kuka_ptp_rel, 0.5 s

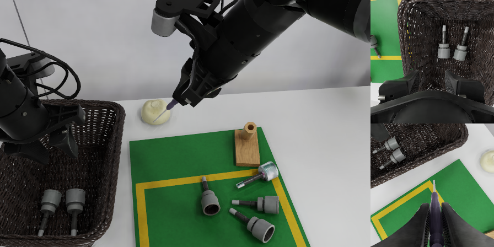R joints 25 104 -96 20 60 -41, 396 -63 250, 28 47 -84, 85 -53 -2, 10. L joints -19 108 -88 -12 62 -9, 394 129 158, 13 -24 -96, 8 97 -23, 40. Camera 5 -9 583, 70 -10 -71, -14 -99 0

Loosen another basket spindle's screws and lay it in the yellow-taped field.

R: PTP_REL {A1 0.03, A2 0.22, A3 -0.18, A4 -0.03, A5 -0.29, A6 0.08}
R: GRIP(0.0)
L: PTP_REL {A1 -0.02, A2 1.86, A3 -0.01, A4 -0.01, A5 -0.58, A6 0.15}
L: GRIP(39.8)
